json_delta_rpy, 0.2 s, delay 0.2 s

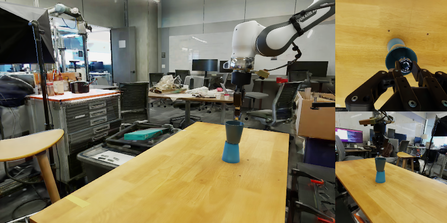R 443 -73 218, 2 0 -100, -7 100 0, 27. Camera 249 816 400, 50 -84 -21, -86 -51 0

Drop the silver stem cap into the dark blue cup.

{"arm": {"position": {"x": -0.4, "y": -0.2, "z": 0.1}, "rotation": {"roll": -0.2, "pitch": 0.1, "yaw": -0.1}, "grip": 0.00}}
